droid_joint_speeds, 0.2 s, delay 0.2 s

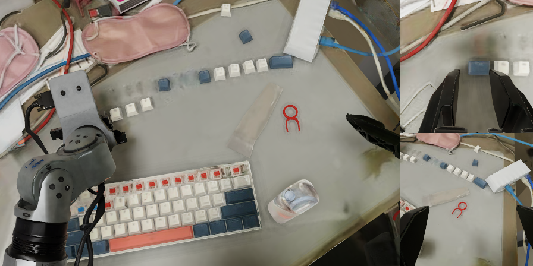R joints -10 -46 -47 -38 7 80 77, 244 -269 188, 72 35 -59, 41 -91 -5, 82. L joints -55 21 -22 15 -77 56 58, 377 81 38, 59 -1 -81, -1 -100 0, 29. Camera 118 -5 715, 27 -9 -96, -31 -95 0

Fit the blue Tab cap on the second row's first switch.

[0.00, 0.00, 0.00, 0.00, 0.00, 0.00, 0.00, 0.00, 0.01, 0.01, 0.00, -0.02, -0.01, 0.01, 0.00, 0.63]
